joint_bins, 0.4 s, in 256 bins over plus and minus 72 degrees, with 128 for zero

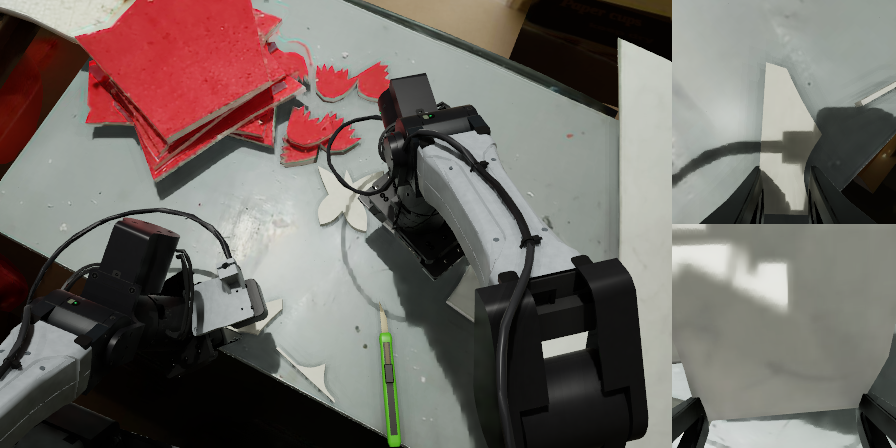R joints 29 123 91 -59 0 63, 348 -37 29, -2 -1 -100, -56 -83 2, 84. L joints -4 62 16 -23 23 44, 186 147 15, 30 -42 -86, -81 -59 1, 28. Camera 63 -24 800, 34 10 -94, 28 -96 0

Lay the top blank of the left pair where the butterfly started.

131 124 136 118 127 127 191 128 117 129 123 127 127 110
